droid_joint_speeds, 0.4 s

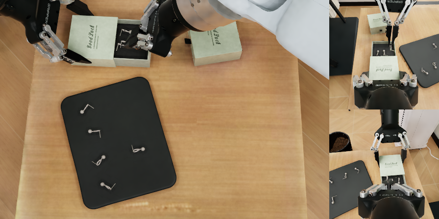R joints 42 77 -96 67 83 -21 -41, 593 101 526, 6 57 -82, 100 -10 0, 5. L joints -30 -51 79 -55 -49 4 73, 614 172 491, -1 -57 -82, -100 2 0, 78. Camera 303 2 1160, 28 6 -96, 6 -100 -4

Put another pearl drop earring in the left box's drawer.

[-0.07, 0.01, 0.00, -0.02, -0.03, 0.03, 0.03, 1.00, 0.00, 0.00, 0.00, 0.00, 0.00, 0.00, 0.00, 0.30]
